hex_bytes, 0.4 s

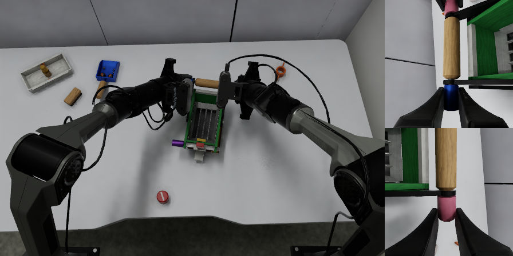R 120 734 440, -23 77 60, 12 -59 80, 20. L -21 735 461, 62 54 57, -10 78 -62, 17. Camera 853, -1 92 40, 100 1 0

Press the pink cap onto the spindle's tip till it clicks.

7F87F77F37F47FD81BFFF80F802806800800800FFF
